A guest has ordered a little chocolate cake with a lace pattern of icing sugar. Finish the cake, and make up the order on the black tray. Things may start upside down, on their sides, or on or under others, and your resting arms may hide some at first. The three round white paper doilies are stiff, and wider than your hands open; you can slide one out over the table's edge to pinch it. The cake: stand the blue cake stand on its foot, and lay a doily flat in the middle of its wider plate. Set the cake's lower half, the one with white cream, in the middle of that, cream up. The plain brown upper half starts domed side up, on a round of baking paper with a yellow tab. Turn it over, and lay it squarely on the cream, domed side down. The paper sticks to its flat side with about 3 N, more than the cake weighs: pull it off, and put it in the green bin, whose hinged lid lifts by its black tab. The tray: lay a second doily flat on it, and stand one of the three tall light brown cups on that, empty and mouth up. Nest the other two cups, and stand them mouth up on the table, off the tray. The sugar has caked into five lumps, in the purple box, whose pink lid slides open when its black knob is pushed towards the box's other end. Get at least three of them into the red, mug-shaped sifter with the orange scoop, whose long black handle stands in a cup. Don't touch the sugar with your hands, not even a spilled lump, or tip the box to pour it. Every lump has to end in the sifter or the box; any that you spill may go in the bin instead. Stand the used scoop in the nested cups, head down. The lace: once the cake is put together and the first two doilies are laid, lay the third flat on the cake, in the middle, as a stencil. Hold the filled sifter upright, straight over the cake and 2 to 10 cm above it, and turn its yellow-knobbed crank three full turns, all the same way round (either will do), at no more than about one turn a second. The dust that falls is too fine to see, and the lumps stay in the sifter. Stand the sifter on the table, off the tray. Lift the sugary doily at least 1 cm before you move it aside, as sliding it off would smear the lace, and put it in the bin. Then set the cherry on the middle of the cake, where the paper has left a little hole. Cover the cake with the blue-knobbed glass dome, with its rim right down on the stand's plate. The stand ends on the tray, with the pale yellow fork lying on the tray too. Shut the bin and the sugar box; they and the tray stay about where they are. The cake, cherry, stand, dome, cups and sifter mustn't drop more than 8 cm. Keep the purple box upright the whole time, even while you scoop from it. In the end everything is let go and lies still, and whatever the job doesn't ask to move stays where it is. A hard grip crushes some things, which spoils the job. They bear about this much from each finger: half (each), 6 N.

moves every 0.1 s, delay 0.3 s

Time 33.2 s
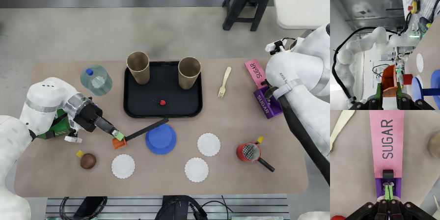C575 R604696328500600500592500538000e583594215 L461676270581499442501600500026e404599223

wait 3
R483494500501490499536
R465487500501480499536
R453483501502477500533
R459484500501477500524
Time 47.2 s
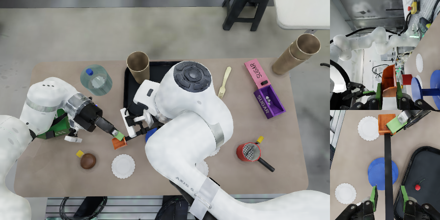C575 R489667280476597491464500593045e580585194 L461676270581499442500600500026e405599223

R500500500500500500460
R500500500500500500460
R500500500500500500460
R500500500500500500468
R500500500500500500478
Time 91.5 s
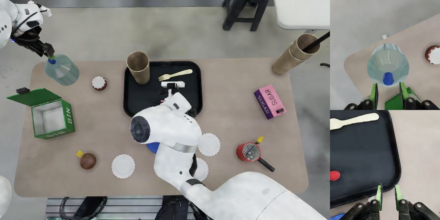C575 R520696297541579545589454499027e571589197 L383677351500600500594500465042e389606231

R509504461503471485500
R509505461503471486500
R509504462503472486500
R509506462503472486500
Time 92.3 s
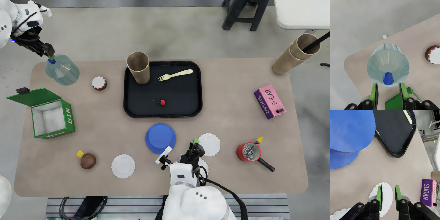C575 R526701265520561577540423550027e591581177 L383677351500600500594500465042e389606231

R506510469502477489500
R502504485501487494500
R500499497501496499500
R498498503
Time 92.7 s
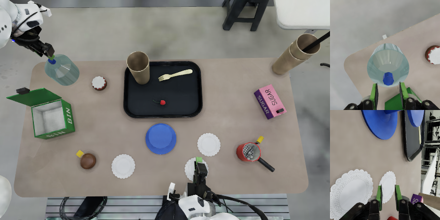C575 R530706249500556583500417556027e601581170 L383677351500600500594500465042e389606231

R498500502
hold
R499499502
hold
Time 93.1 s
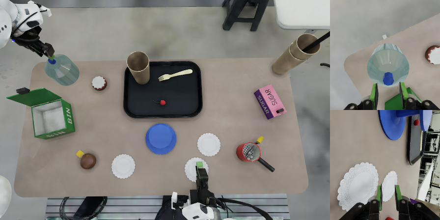C575 R530705249498556583498417556027e603581169 L383677351500600500594500465042e389606231

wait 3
R500510500500500500494
R501520499500500500494
R501523500500500500495
R499516500
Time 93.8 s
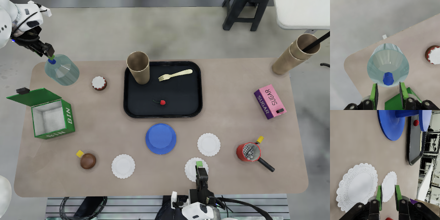C575 R530708249498556583499417556023e600581171 L383677351500600500594500465042e389606231

R499508500
R500506500
R500504499
R501504499
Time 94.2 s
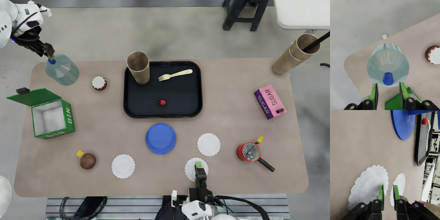C575 R530713249498556583499417555020e594581174 L383677351500600500594500465042e389606231

R497504483
R492504468
R489504456
R492505457
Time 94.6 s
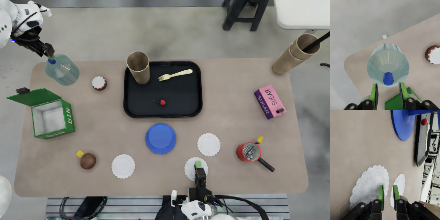C575 R529713249498555584499416555020e593581174 L383677351500600500594500465042e389606231

R494505463
R493504463
R497504477
R500504490
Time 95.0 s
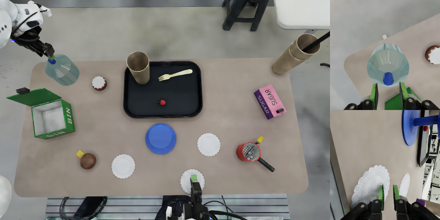C575 R524713232498555584499416555020e593581171 L383677351500600500594500465042e389606231

R503504501
R502504500
R502504499
R502504499
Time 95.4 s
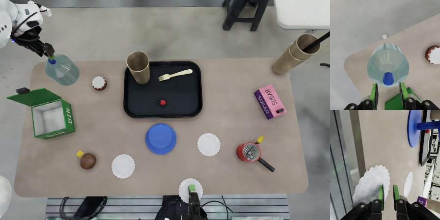C575 R523713228498555584499416555020e594581169 L383677351500600500594500465042e389606231

R502504499
R502504499
R502504499
R502504499
R502504499
R502504499
R502504499
R502493499
R502482499
R501485478
R499496457
R499507447
R498504455
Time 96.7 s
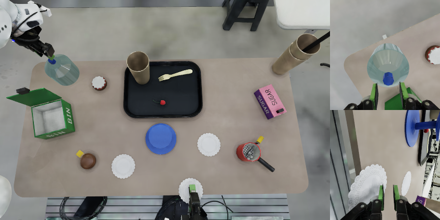C575 R523710223498556583499417556020e596581167 L383677351500600500594500465042e389606231

R498500476
R500499491
R501505507
R500512511
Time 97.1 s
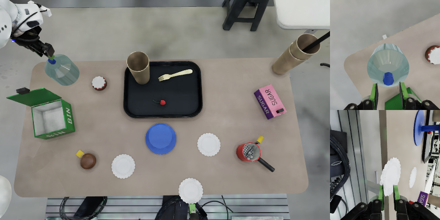C575 R522712208498556583498417556020e596581165 L383677351500600500594500465042e389606231

R500517513
R499515512
R497508511
R498504511
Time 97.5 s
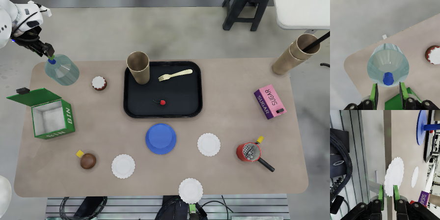C575 R523716211499556583499417556020e592581167 L383677351500600500594500465042e389606231

R499500507
hold
R500498499
hold
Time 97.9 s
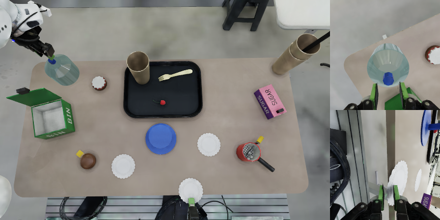C575 R522719215499556583499417556020e587582169 L383677351500600500594500465042e389606231

hold
hold
hold
hold
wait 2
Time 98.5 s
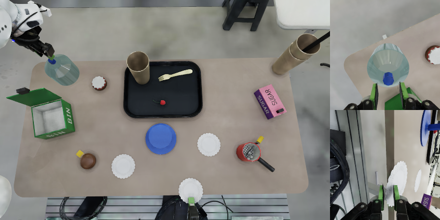C575 R522718215498556583499417556020e587582169 L383677351500600500594500465042e390606231

L518497496501493499494
L535495493501485499494
L547494491501483499494
L543495491500483499500
L540496492500482498500
L543495492501482498500
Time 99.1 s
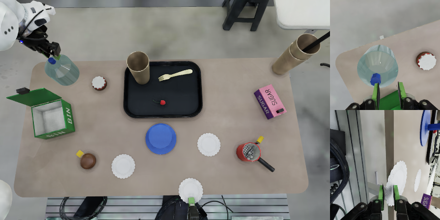C575 R522718215498556583499417556020e587582169 L397674348501600500599499484036e393603229

L544494491501483499500
L542495491500483499500
L540496492500482499500
L542495492501482499500
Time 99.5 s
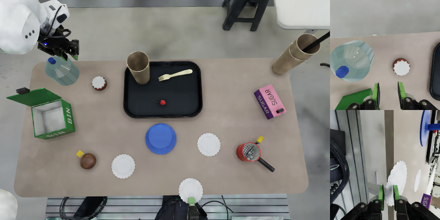C575 R522718215498556583499417556020e587582169 L415672345503600501599497510036e399601226

L544494492501483499500
L543494491501482498500
L541495492500482498500
L540495493500483499500
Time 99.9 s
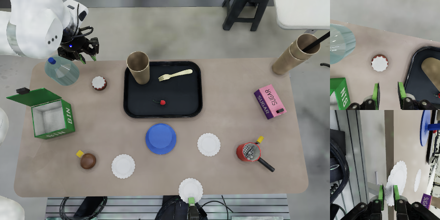C575 R522718215498556583499417556020e587582169 L434670342504600503593495536036e404600224

L542494493500483499500
L544495493501482499500
L541495493501483499500
L537495494501485499500
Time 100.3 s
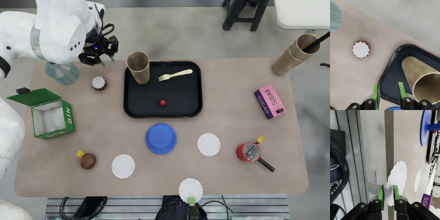C575 R522718215498556583499417556020e587582169 L449668340505600504583493556036e409600222

L519497498500492500500
L503500500
L495501502
hold
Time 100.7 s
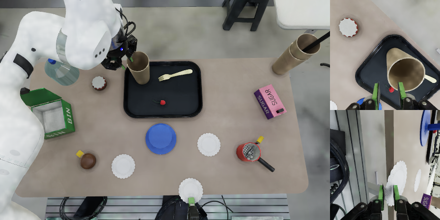C575 R522718215498556583499417556020e587582169 L464666337505600506570492571036e413601222

hold
hold
hold
hold
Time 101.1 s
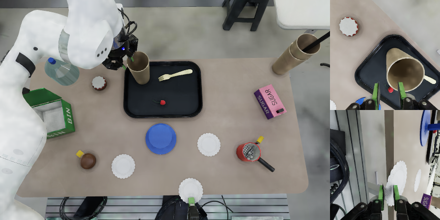C575 R522718215498556583499417556020e587582169 L463666337505600506570492571036e414602223

L501516500
L502533500500500499500
L502539500
L501530501
L499510500
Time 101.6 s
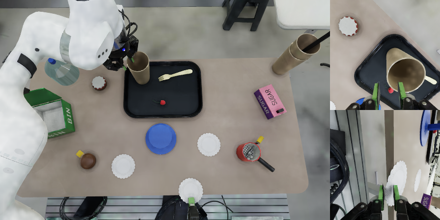C575 R522718215498556583499417556020e587582169 L463673337505600505570492571036e414602223

L500502500
hold
hold
hold
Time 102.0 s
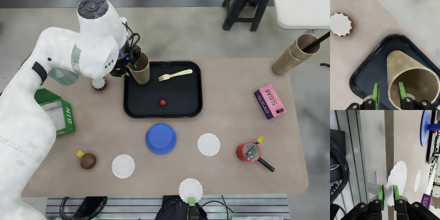C575 R522718215498556583499417556020e587582169 L464680337506600506570492571036e414602223

hold
L500500500500500500464
L500499500500500500464
L500500500500500500468
L500500500500500500477
L500500499500500500487
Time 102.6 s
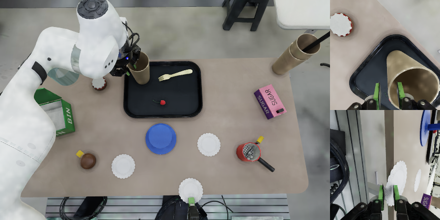C575 R522718215498556583499417556020e587582169 L464680338506600506570492571018e414602223

hold
L500487500
L500475500
L500469500
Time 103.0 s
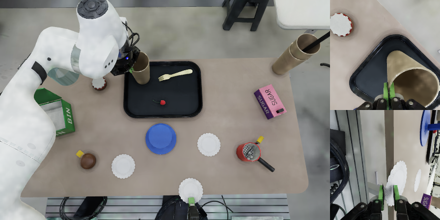C575 R522718215498556583499417556020e587582169 L464680337506600506570492571004e414602223

L499474500
L499489501
L499497501
hold
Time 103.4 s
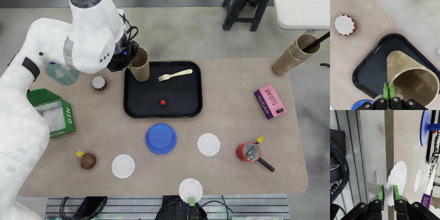C575 R522718215498556583499417556020e587582169 L464669337506600506570491571004e414601222

hold
hold
hold
hold
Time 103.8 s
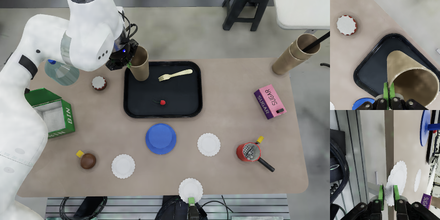C575 R522718215498556583499417556020e587582168 L464669337506600506570492571004e413601222

hold
R500490501500501500480 L487496501
R500479502500500500480 L474493501
R500473505500500500483 L464492500
R502476506499500500492 L466493498
R505479515 L470495498
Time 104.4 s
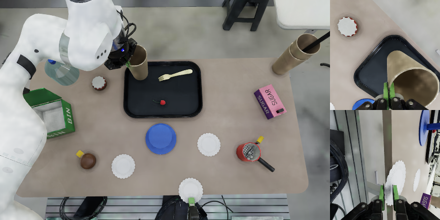C575 R522714216499555583499417555008e591581167 L458667338506600506569492571004e412600221

R506476524 L470494499
R510480541498499500500 L467493500
R510487551498498500500 L465492500
R507493560498498500500 L467493499
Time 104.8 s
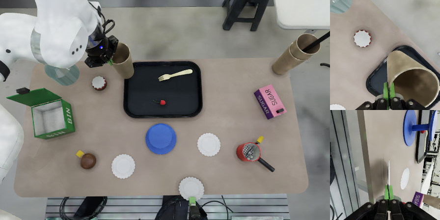C575 R524702224499556583499417556002e606582164 L443664338506600506569492571004e406596218

R501493562498498500498 L472494498
R494493559 L486498498
R491495556498498500498 L497500499
R484496556498497500498 L503501499
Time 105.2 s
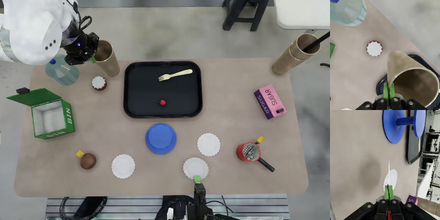C575 R526697247498557582498418557002e609582165 L430661338506600506569492571004e403594216

R482496561498498500498 L502500500
R477497564498498500498
R473500561
R470500558498498500498
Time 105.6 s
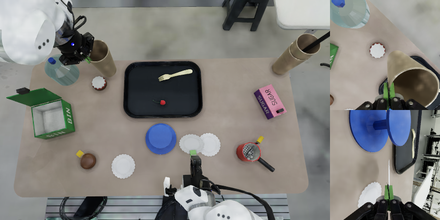C575 R521694268496559581497419559002e599581173 L430661338506600506570492571004e403594216

R469500558
R466501557498498500498
R465502556498498500498
R465503551497498500498
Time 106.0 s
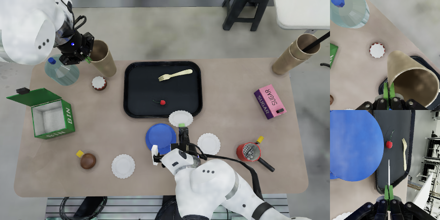C575 R507693295494560579495420560002e582585189 L430661338506600506570491571004e403594216

R467503547
R464504547
R460504550498499500498
R456505552498498500498
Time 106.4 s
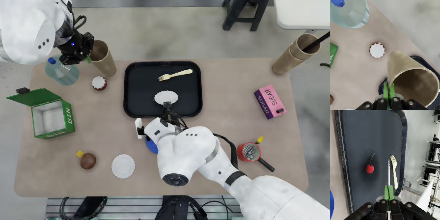C575 R493694315493562578494422562002e569593204 L430661338506600506570491571004e403594216

R456505551498498500498
R462505541
R468505534498499499498
R484503518
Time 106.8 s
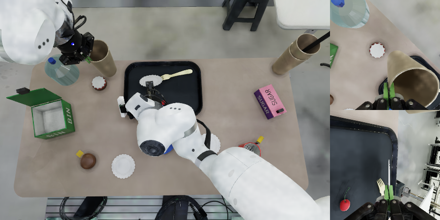C575 R475695334491564576493423564002e559605216 L430661338506600506570491571004e403594216

R496502508
R504502500
R503501500
R502501501
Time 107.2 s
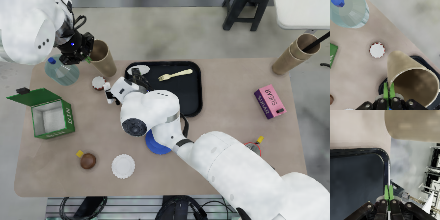C575 R469696341491565575492424565002e555612222 L430661338506600506570491571004e403594216

R502502501
R502501501
hold
hold
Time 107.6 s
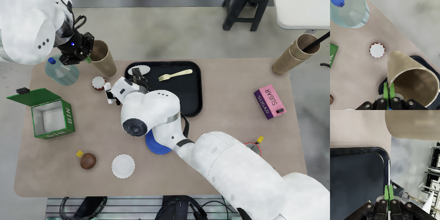C575 R469696341491565575492424565002e555612222 L430661338506600506570491571004e403594216

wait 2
R500511498
R499521495
R499521496
R499511499
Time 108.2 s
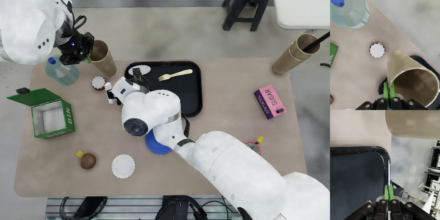C575 R469698340491565575492424565002e555613222 L430661338506600506570491571004e403594216

hold
hold
hold
hold
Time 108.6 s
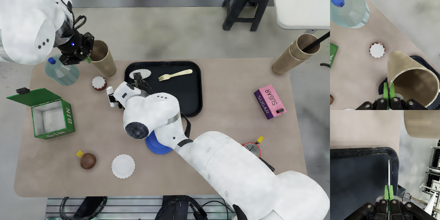C575 R469703339491565575492424565002e554614222 L430661338506600506570491571004e403594216

hold
hold
hold
R500512495501500501518
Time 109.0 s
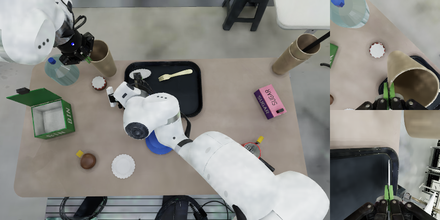C575 R469703339491565575492424565002e553614222 L430661338506600506570491571004e403594216

R500524490501500501518
R501527486500500500517
R502518487500500500507
R503501484
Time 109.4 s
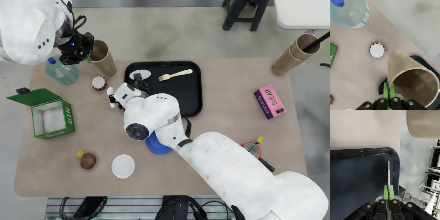C575 R469710337491565576492424564017e552615222 L430661338506600506570491571004e403594216

R504495477
R507480473498509504500
R511471472496519507500
R513479477493527510500
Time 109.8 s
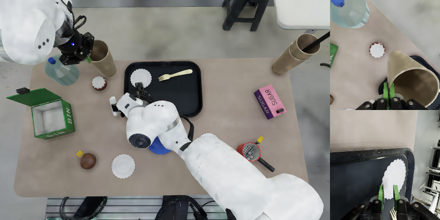C575 R470710330491565576495424565020e552612218 L430661338506600506570491571004e403594216

R512492483491531513500
R513501490491533513500
R511497491491533512500
R510494488492534511500
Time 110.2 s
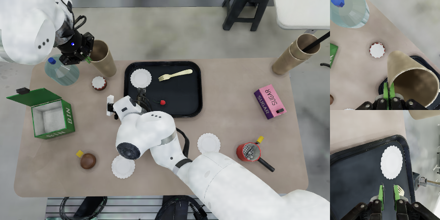C575 R475703322506571571529431566020e554606213 L430661338506600506570491571004e403594216

R510496488492534511500
R510497489492534510500
R509497488491534510500
R509495488491534509500
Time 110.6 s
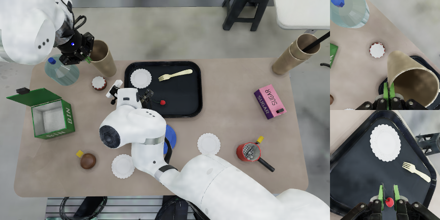C575 R480702318524580554570447547020e552608213 L430661338506600506570491571004e403594216

R510496488491534509500
R510496489490534508500
R510495488490534508500
R509495488489534507500 L513504499
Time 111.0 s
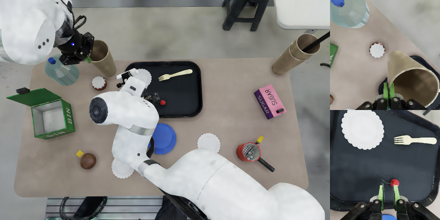C575 R485700312534591525593464504020e550613217 L430661338506600506570491571004e403594216

R509495487489534507500 L526508499
R509495488488534506500 L535511500
R509494488488534505500 L533511501
R509494487487534505500 L529509500
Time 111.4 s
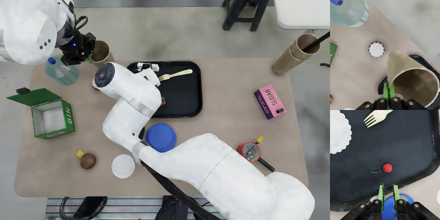C575 R489699308531595499589471466020e550618223 L435663337507600505570491571004e404595217

R509494487487534505500 L530508500
R510494487485533505500 L531509500
R510493486484532505500 L531510501
R508493485483532505500 L529509501
